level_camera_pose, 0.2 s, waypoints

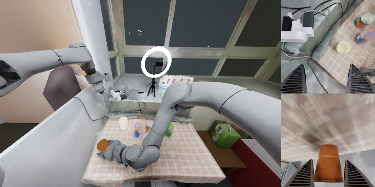R -244 618 298, -71 58 40, -48 1 -88, 83. L -260 376 530, 15 98 16, 60 4 -80, 119. Base. Camera 668, 1 50 86, 100 -2 0
R439654324429558540452501412083 L435594382515598516560504420119 B500500500

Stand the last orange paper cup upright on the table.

R439655325429558540451500413104
